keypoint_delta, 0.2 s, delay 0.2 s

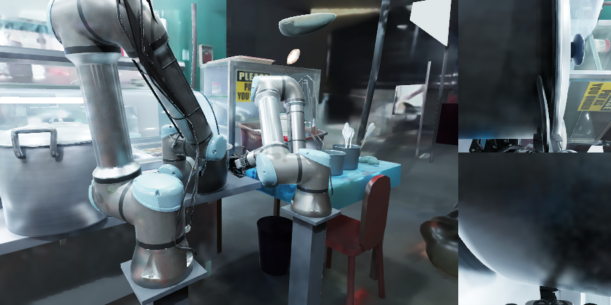R -5 358 1318, -67 45 58, -32 -89 32, 0. L -96 235 1074, 30 0 95, 1 -100 0, 9. Camera 429, 0 20 98, 100 0 0

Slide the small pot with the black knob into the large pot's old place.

R473498483495504490494504489 L471499478501510500502491500
